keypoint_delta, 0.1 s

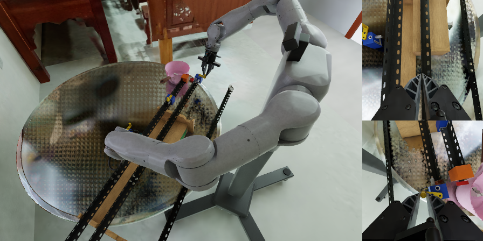R 144 798 984, -20 94 -28, -81 0 59, 11. L -173 833 438, 13 95 28, 90 0 -43, 2. Camera 940, 0 78 62, 100 0 0

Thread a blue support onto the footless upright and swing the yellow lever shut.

R495499492491500507508500494 L500500500496500502504500498
